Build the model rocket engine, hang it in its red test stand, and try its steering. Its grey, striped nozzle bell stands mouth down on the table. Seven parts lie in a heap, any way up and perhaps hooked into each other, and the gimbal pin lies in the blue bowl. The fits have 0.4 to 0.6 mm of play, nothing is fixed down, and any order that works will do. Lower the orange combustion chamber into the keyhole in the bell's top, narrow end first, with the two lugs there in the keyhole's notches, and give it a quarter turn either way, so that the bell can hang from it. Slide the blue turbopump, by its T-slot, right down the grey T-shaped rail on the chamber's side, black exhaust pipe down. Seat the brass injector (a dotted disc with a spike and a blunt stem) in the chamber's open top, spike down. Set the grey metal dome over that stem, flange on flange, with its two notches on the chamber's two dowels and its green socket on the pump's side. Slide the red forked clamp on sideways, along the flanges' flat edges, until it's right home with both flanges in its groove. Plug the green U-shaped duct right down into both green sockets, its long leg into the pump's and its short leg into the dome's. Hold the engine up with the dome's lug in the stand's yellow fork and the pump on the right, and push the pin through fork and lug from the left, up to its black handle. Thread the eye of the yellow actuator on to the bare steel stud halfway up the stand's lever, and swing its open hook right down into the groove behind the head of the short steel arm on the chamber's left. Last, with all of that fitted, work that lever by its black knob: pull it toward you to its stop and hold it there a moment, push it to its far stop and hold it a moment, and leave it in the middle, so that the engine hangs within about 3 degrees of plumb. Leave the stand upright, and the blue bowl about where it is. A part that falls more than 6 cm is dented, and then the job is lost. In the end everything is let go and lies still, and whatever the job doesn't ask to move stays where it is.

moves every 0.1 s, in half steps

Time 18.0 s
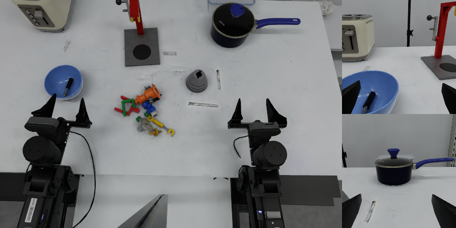C572 R566661316499499600600502501088 L422660315509505599600499491088

R474494493492488496500 L516494492488504489500
R446486485482474494500 L533488481475510479500
R410478475470456486500 L555478466455514470500
R388480470461444478500 L571478455440516464500
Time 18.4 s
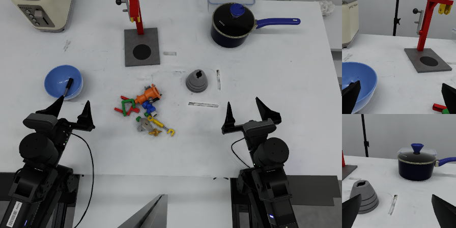C572 R553657312477513597597498523088 L431655310522521595597483482088

R378480465462438469500 L579478448434514473500
R379480462464438465500 L575480447436510485500
R380476461470440460500 L574478445446506497500
R382476462473442457500 L574474445457504504500
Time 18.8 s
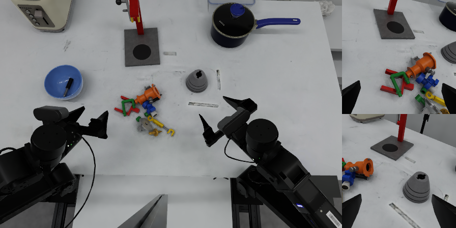C572 R528652305446542573576488563088 L449649299536553577592468479088

R391476465482448458500 L570472450473500511500
R401478467486454460500 L566470454483496514500
R426484475489466468500 L550474467494492512500
R446488482493476475500 L535478477502490509500
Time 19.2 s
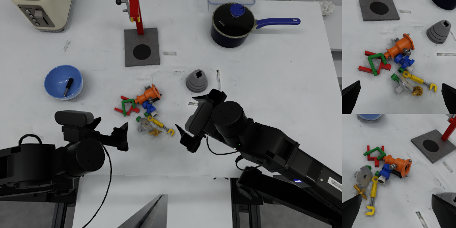C572 R510647299440562551551480584088 L463643290533564570594473480088

R474496490497488487500 L514488491505492506500
R492498496501496494500 L498494501504494502500
L492496506504496502500
L494494505
